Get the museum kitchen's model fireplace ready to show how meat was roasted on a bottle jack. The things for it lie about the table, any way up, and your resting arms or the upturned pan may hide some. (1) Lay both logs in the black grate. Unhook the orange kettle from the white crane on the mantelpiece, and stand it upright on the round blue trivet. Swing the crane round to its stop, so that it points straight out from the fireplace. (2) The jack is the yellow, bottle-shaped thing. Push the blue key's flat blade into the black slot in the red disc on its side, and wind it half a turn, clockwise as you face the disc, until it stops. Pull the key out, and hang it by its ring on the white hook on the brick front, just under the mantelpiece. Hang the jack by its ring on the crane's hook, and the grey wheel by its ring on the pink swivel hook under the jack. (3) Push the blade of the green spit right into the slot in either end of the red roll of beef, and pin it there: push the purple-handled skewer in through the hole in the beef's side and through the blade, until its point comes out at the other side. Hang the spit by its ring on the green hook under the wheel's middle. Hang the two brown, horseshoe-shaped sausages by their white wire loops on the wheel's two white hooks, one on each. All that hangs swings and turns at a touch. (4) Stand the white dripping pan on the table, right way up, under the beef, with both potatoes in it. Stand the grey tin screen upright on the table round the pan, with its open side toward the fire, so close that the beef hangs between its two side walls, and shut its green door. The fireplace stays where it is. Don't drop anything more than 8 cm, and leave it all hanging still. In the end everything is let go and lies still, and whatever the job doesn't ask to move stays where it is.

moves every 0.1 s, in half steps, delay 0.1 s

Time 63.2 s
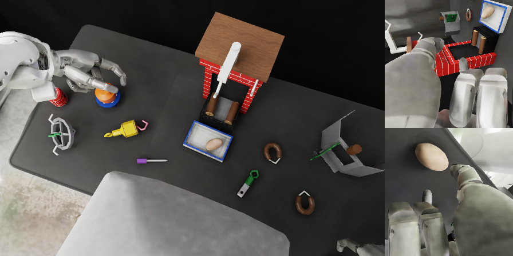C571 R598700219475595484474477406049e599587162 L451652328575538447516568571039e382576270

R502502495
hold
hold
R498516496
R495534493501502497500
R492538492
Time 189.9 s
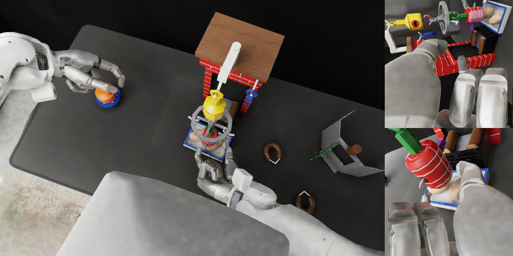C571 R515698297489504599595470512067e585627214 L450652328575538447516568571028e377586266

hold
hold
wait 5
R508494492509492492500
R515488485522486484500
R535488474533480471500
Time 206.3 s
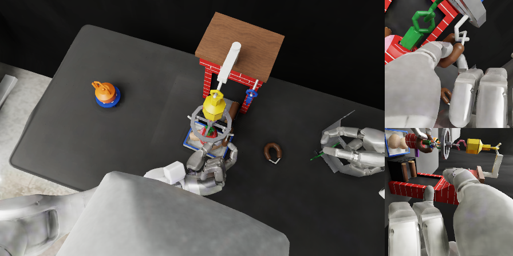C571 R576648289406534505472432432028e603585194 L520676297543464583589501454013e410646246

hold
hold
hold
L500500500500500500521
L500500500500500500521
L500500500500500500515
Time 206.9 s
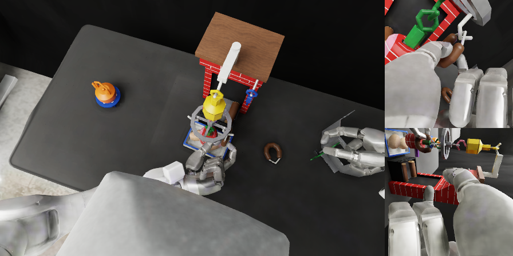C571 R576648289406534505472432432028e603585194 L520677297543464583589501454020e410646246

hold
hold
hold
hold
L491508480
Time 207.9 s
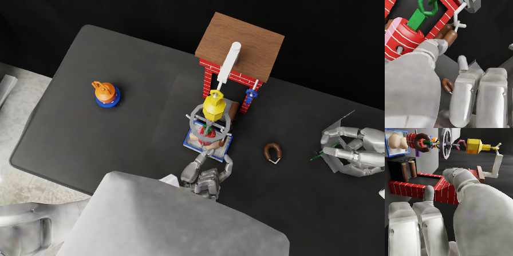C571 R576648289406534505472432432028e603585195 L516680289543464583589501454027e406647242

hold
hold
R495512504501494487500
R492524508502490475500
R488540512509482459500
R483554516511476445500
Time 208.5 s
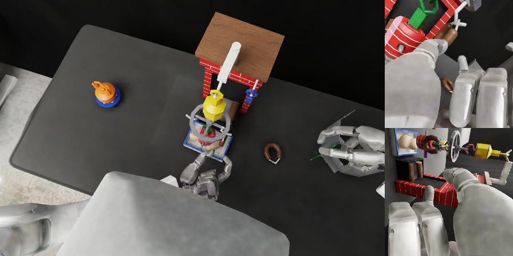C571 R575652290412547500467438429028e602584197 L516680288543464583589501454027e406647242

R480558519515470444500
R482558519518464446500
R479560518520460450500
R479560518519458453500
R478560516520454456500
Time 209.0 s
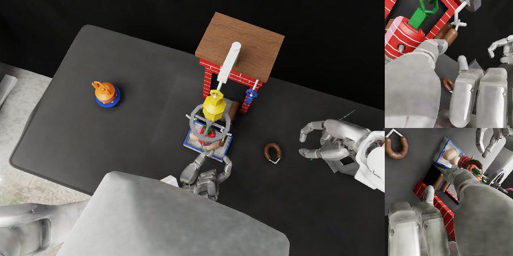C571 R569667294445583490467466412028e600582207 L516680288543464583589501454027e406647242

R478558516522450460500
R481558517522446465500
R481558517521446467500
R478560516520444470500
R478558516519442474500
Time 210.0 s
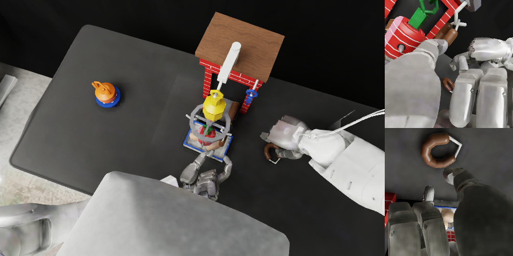C571 R559699299507600507556502417028e585590234 L516680288543464583589501454027e406647242

R491520504505480496500
R497508503502490499500
hold
hold
hold
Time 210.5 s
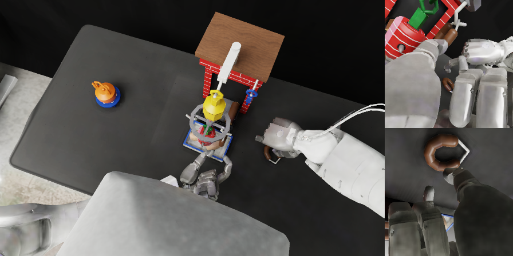C571 R558703300510599512569502428028e582595237 L516680288543464583589501454027e406647242

R502520504
R503542507
R502546504
R502540504
R501528502500498500489
R501520502500498500489
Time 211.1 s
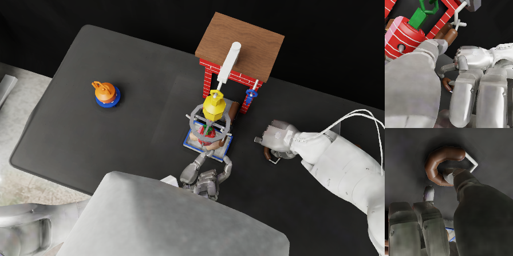C571 R559713301510599512569502428027e579603239 L516680288543464583589501454027e406647242

R501508502500500500477
R497502499500500500483
R500500500500500500491
R501500502500500500491
R501500502500500500491
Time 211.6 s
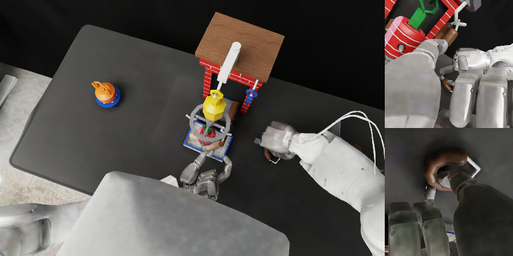C571 R559714301510599512569502428013e578604239 L516680288543464583589501454027e406647242

R500478500
R500458500
R503456503
R503464503
R503480503
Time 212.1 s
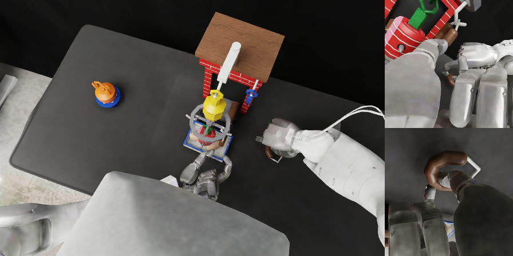C571 R559707301509599512569502428013e580599238 L516680288543464583589501454027e406647242

R503496501
hold
hold
R485496491493514503491 L493500499515502504500
R471490482485526506491 L483498496527504508500
R455482471479542511491 L470498496543508514500
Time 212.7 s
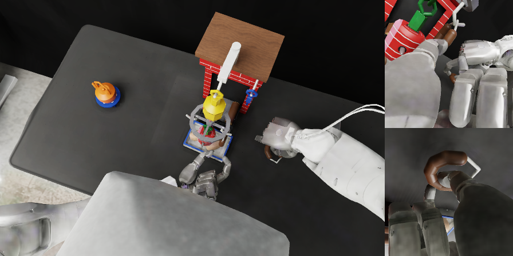C571 R556705300509599507564500423013e582596237 L515680288545458579588506453027e405646243

R443478464472556516491 L463498494556510519500
R438476457469560518491 L459498496563510521500
R437478455469560518491 L459498496563510521500
R436478453469562518491 L457498497564510523511
R438478453469562518491 L457496497564510523511
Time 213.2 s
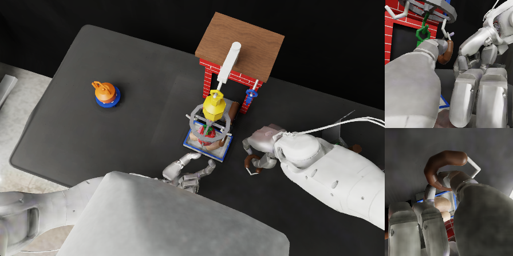C571 R539699291489597480517482403013e586593233 L505681286561434543579547460030e400641248

R438478453468560516491 L457496497565512520521
R436478453466560517491 L457496497565512520516
R434478457467562519491 L457496497563510521518
R432480459469562518491 L456496495563510521512
R432480464469560518491 L459498496563510521520
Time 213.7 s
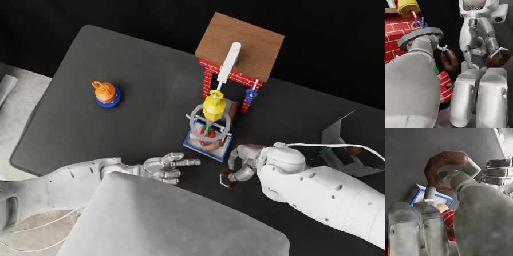C571 R522692281456584467468452418013e589595229 L494681284577437493563577491059e392634252

R429478467469560518491 L459496496563510521516
R425480473469560518491e485502520 L457496497563510521510
R423480477467560519491e475486537 L457496497563512521500
R419478489468560516491 L459496496563512521500
R416478497468560516491 L457496497565510520500
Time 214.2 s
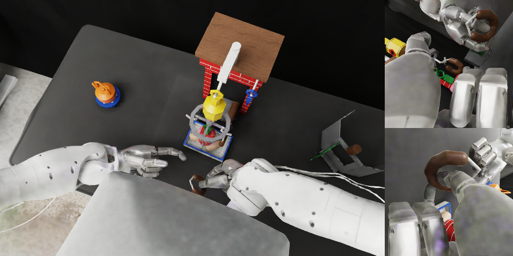C571 R503687275426564479444425465013e586597232 L483681283584470454548581535078e383624254

R421482503474550516491 L458496494563510521500
R428486509477542512491 L458494494561510521500
R447490514484530509491e467508529 L463496496553508516500
R460494517490520507491e471498528 L469496498545508513500
R480496513496510502491 L480496498533506510500
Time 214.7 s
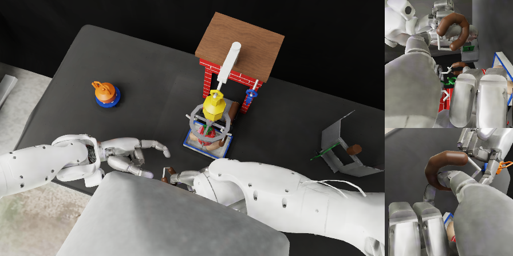C571 R486683277415552499448415505013e579601239 L472680282580516442540558571078e374612253

R495498504 L487498499520504507500
L493500499510502502500
Re494486507 L497498499
Re494486507
hold
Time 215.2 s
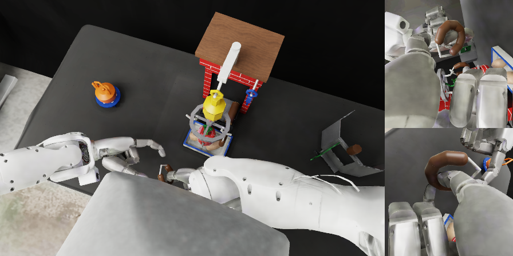C571 R485683278415552501448415507013e577600241 L469679282578527443540550577078e372609252

hold
hold
hold
hold
hold
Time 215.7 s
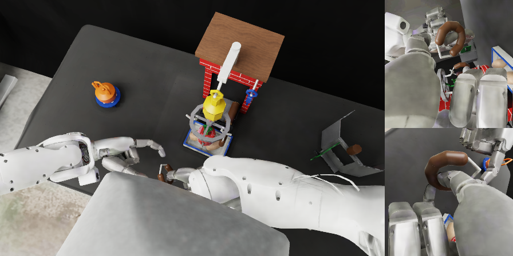C571 R485683278415552501448415507013e576599241 L469679282578527443540550577078e372609252

hold
L515504489
L529508481500502500500
L534510477
L530508478500502500500
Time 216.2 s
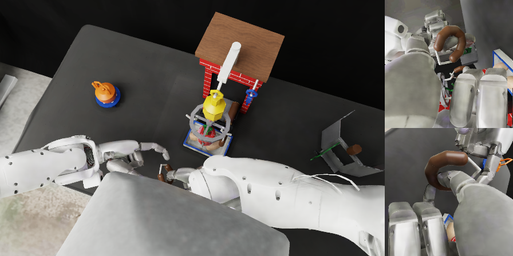C571 R485683278415552501448415507013e576599241 L472680280577527443540550577078e373610252

L524508481
L522506484
L513504490500500500460
L503502497500500500460
L500500500501500502460
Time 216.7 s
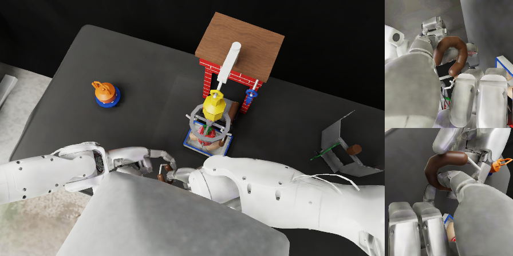C571 R485683278415552501448415507013e576599241 L478682275577526442541550577056e375613252

L500500500501500502460
L500502500500500500460
hold
hold
hold
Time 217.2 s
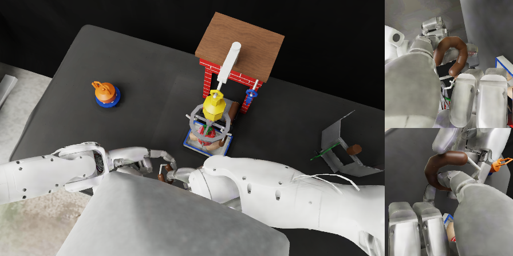C571 R485683278415552501448415507013e576599241 L478682275577527442541550577056e375613252

hold
R500500500498500501521
R500500500498500501521
R499500498500500500514
hold
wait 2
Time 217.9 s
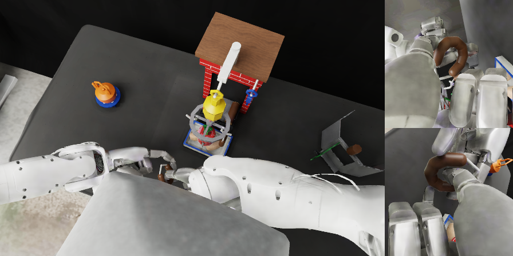C571 R485683278415552501448415508028e577598241 L478682275577527442541550577056e375613252

hold
R522488501
R542476502
R540476502
R535480500e511448495
R520490500e500458504
R504494505
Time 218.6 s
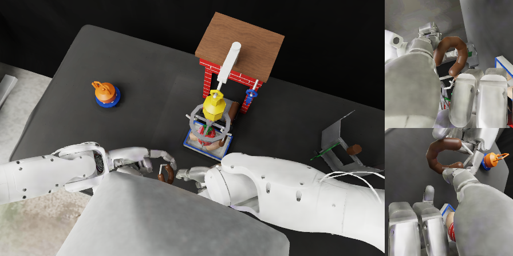C571 R493678278415552501448415508028e581591238 L478682275577527442541550577056e375613252

hold
hold
R525492502507496501500 L491492525511504504490
R549484507512494503500 L484484548520506507490
R584472514522492506500 L487480586537508515490
R609462516529490507500e551438430 L494478612550510520490
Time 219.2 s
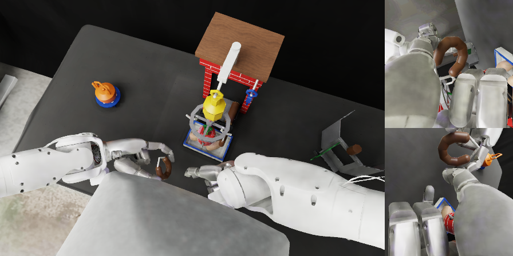C571 R501675279414550501450414499028e586587233 L476680283573537443541542581056e375612254

R620458520531490506500e546440424 L514478623557506521490
R621456522531488506500 L532484619558502523490
R622458520531488506500 L542488597549500518490
R623458519531488506500 L547490580540498513490
R622458520532488508500 L541498550528498510490
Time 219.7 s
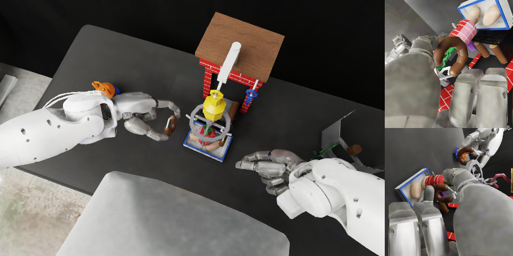C571 R533664283410544504457415468028e598577211 L482676312561572468540508592056e381612262

R622458520532490508500 L534500529518498505490
R621458518531490506500 L516502513510498502490
R618460517529488507500 L505500502
R600466514525490507500
R581472511521490504500
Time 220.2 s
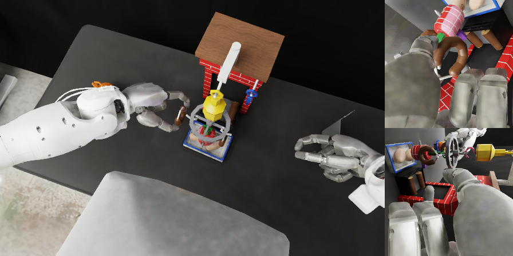C571 R562653288407537505467425443028e602579197 L488675317558578477538498592056e385614265

R559482510516494502500
R537488506510496502500
R519494503
hold
hold
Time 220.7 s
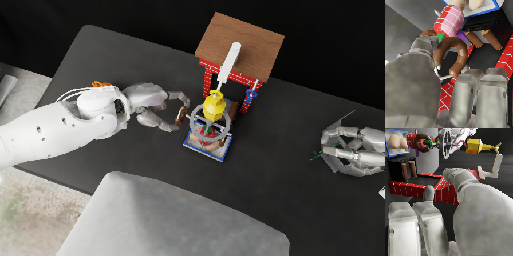C571 R576648289406534505472432432028e602580198 L488676317558578477538498592056e385614265

hold
L510500498
L521500493
L525498492
L520500491
L517504493
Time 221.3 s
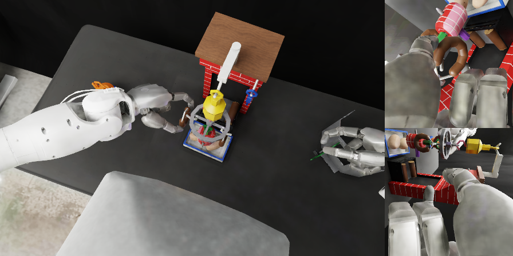C571 R576648289406534505472432432028e602580198 L491676316558578478538498592056e387615266

L515510494
L511512495
L509512496
L507512497
L507512497
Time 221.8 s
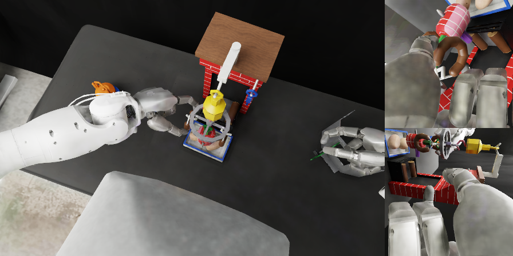C571 R576648289406534505472432432028e602580198 L494678315558578478538498592056e389617266

L504508498
hold
hold
hold
L500500500500500500520
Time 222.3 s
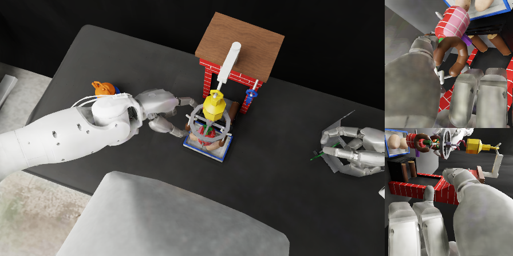C571 R576648289406534505472432432028e602580198 L495679315558578478538498592056e390618267

L500500500500500500520
L500500500500500500517
hold
hold
hold
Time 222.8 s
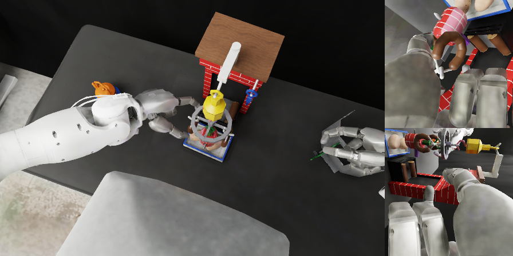C571 R576648289406534505472432432028e602580198 L495679315558578478538498592069e390618267

hold
L487482506
L472464512
L470462515
L474468511
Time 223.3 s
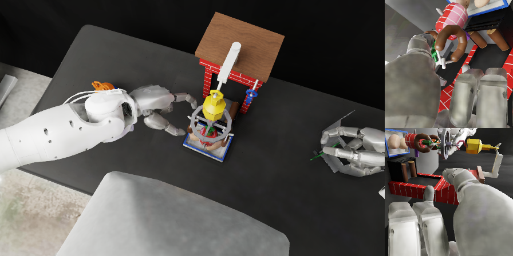C571 R576648289406534505472432432028e602580198 L491675316558578478538498592069e387615266

L485484506
L494496502
hold
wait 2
R523502488507500497500
R545504478512500493500
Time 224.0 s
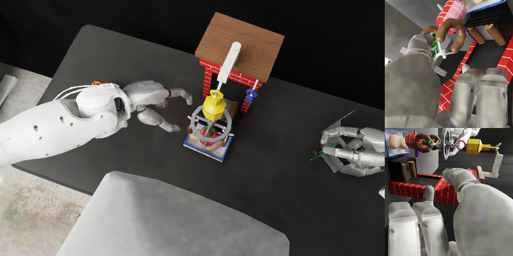C571 R577648289406535505472433431028e602581197 L489672317558578478538498592069e385613265

R575520472527510491500
R596532470542518491500
R594544470543532493507
R585548479543544494507
R568548486536552493508e499540461
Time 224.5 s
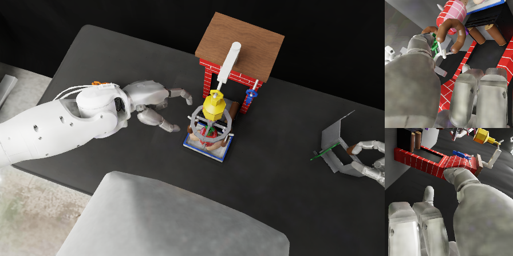C571 R598655281413536533453460421032e603588187 L489672317558578478538498592069e385613265

R553548490527556493506e496548456
R543548494522560491500
R537554495517560488500
R527550502513558484500
R524554501507560480500
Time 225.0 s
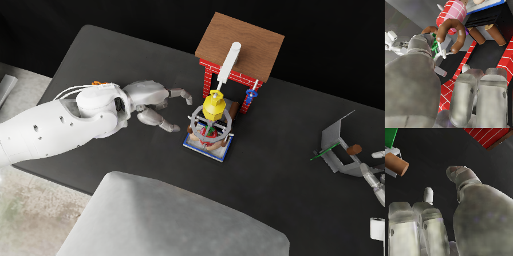C571 R611666280448529580414485451038e602599180 L489672317558578478538498592069e385613265

R512546503503548481500
R505536507501538482500
R501528508501526487500
R497520508501516491500
R497510503500508496500
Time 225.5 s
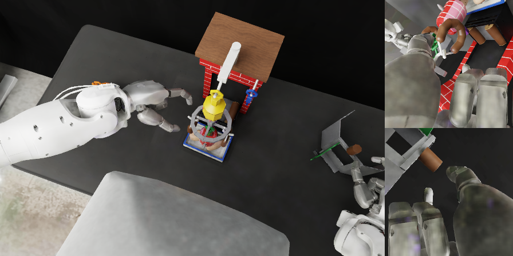C571 R613675282486531594401501485038e600610182 L489672317558578478538498592069e385613265

R497506499e494514492
hold
hold
hold
hold
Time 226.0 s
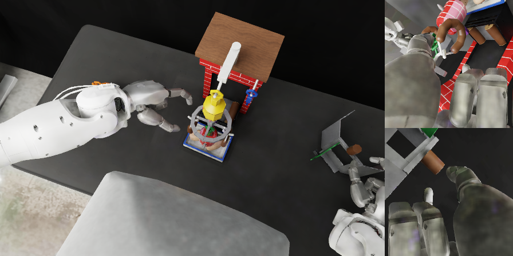C571 R613676282488532594401502487038e599613182 L489672317558578478538498592069e385613265

hold
hold
R498506516
R495512533
R492514536
R493512535e484534509
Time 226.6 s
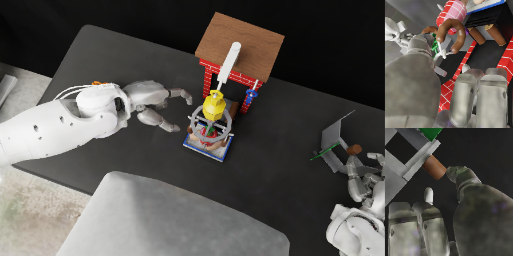C571 R613678286489532594401502487038e598615184 L489672317558578478538498592069e385613265

R493510529e484534503
R495514518
R497506514500500500486
R498502510500500500486
R499502503500500500469
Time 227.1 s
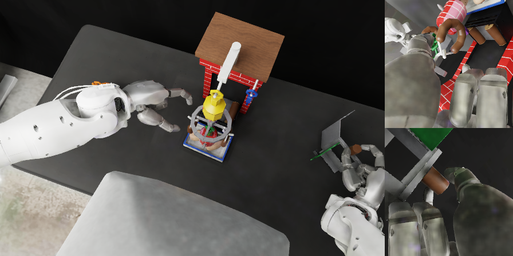C571 R612680293489532594401502487030e595621187 L489672317558578478538498592070e385613265

R500500500500500500476e494508492
R500500500500500500479e496508491
R497502499500500500480
R498500501500500500480
R500480500
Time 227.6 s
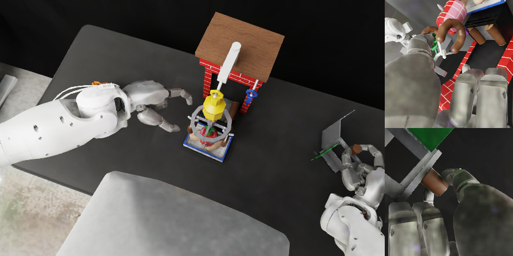C571 R611680293489532594401502487024e595622186 L489672317558578478538498592070e385613265

R500460500
R504456500
R503462501
R503478501
R503492501e498504490
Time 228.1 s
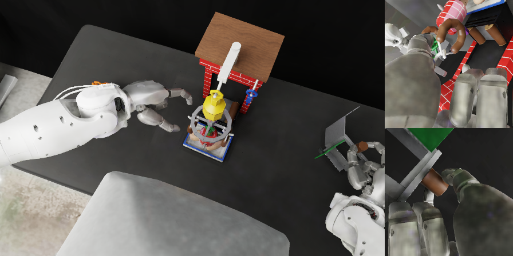C571 R611672293489532594401502487024e597617184 L489672317558578478538498592070e385613265

Re496508491
hold
hold
hold
hold
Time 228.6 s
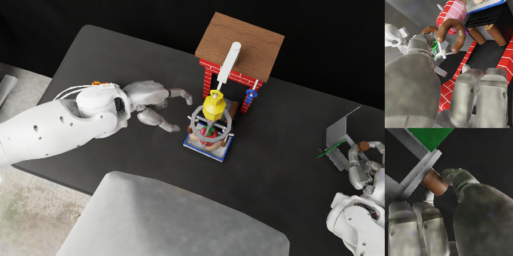C571 R611672293489532594401502487024e597617183 L489672317558578478538498592070e385613265

hold
hold
R474500485500492500490
R451500471500484500490
R425500452500472500490
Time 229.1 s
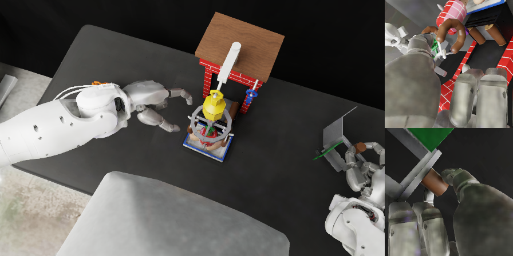C571 R607672291485532594401502483024e597616181 L489672317558578478538498592070e385613265

R401498436502464499490
R397498427502460499490
R397498422502458499490
R394498426502458499490e500478465
R391498429501458497490e493490459
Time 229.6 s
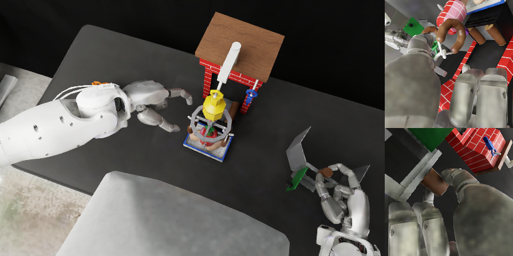C571 R581671273453530583414504450024e599609172 L489672317558578478538498592070e385613265

R385502436501460497490
R379504441499462498490
R376502460497466499490
R374504471497468499490
R373504489498472501490
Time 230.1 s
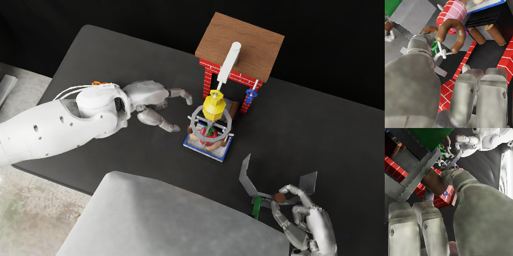C571 R548671259427531561437505422024e597609168 L489672317558578478538498592070e385613265

R371506503496476502490
R373504524496478500490
R377504538496480500490e466578521
R400502545498486501490e461574526
R418502548499490503490
